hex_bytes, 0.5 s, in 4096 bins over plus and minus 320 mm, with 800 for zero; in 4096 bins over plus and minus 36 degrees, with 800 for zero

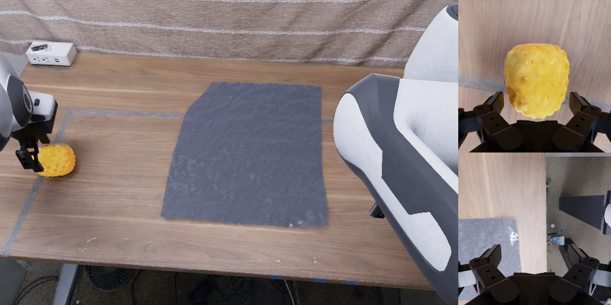R 239 547 334, -2 100 2, -11 1 -99, 85. L -483 804 592, 0 100 -1, 11 -1 -99, 85. Camera 871, 0 80 60, 100 0 0

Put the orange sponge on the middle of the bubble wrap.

8008008008008008000027FF8018487F68017FF787
